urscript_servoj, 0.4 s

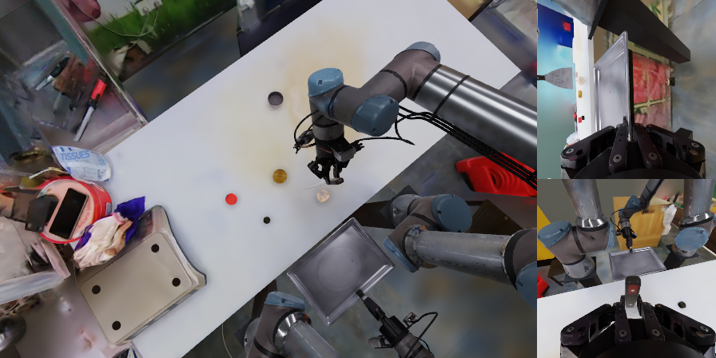R joints 93 -88 107 -72 -79 15, 300 -148 205, -58 16 -80, 25 97 1, 26. L joints -57 -62 120 -100 -64 -249, -112 -14 -18, 80 1 -59, -59 0 -80, 7. Camera 332 78 904, 12 -10 -99, -62 -78 0
servoj([1.6279, -1.5425, 1.8649, -1.2628, -1.3722, 0.2542]) # right
rq_move(179) # right
servoj([-1.0021, -1.0820, 2.1002, -1.7383, -1.1239, -4.3377]) # left
rq_move(235) # left

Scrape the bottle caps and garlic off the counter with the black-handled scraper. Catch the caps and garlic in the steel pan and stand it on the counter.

servoj([1.6635, -1.5902, 2.0484, -1.4025, -1.3516, 0.2845]) # right
rq_move(254) # right
servoj([-0.9972, -1.0899, 2.1125, -1.7462, -1.1204, -4.3342]) # left
rq_move(255) # left
